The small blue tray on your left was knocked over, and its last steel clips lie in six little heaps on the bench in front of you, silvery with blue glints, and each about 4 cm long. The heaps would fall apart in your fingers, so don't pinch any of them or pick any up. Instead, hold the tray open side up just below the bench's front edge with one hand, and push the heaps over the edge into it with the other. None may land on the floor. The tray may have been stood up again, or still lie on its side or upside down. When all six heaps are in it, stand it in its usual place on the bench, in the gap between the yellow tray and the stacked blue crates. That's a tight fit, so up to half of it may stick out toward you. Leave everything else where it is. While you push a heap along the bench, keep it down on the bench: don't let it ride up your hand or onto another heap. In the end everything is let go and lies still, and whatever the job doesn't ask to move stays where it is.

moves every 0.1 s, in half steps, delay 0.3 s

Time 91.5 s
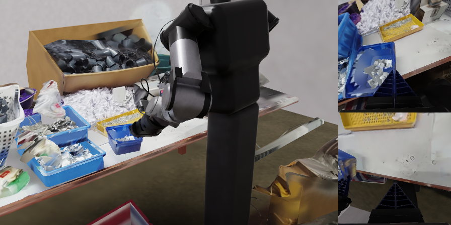C522 R502683672480597484570526566000e566612725 L464686636462562568591515538005e508609534

L427502567502474502497
L429506572502486502497
L431512572
L429514572
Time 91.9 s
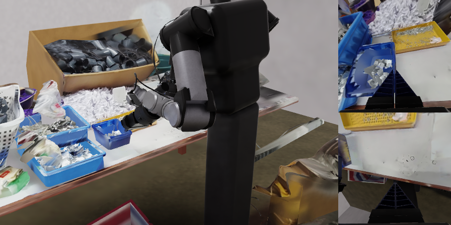C522 R502683672480597484570526566000e566612725 L449686650447562558580514559005e512627552

L433516572
L446518559
L457520545
L472522530e462502532
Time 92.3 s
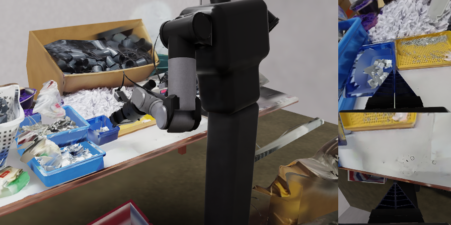C522 R502682672480597484570526566000e566612725 L435689665444561556577514562005e502636568

L480520523e469498522
L491518513
L495512510
L498506506
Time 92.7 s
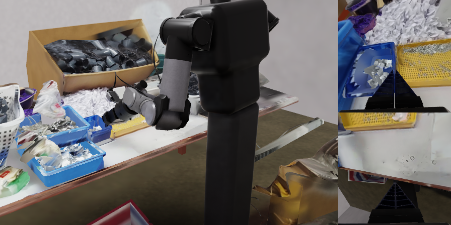C522 R502682672480597484570526566000e566612725 L427692674444561556577513562005e493638577

L500502502
hold
hold
hold
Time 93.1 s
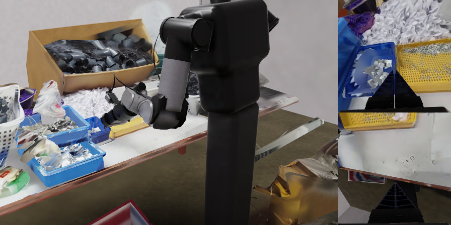C522 R502682672480597484570526566000e566612725 L426694676444561556577514562005e492638579

L502502500498500500521
L502500500498500500521
L502500500500500500513
hold
L502504498
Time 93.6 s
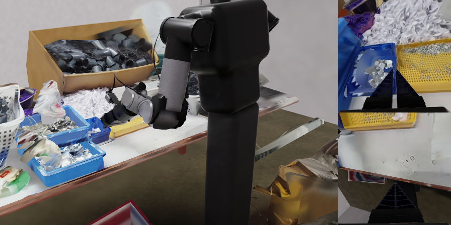C522 R502682672480597484570526566000e566612725 L426694676444561556577514562017e492638579

L502504498
L504494496
L506486494
L512466493
L519454487
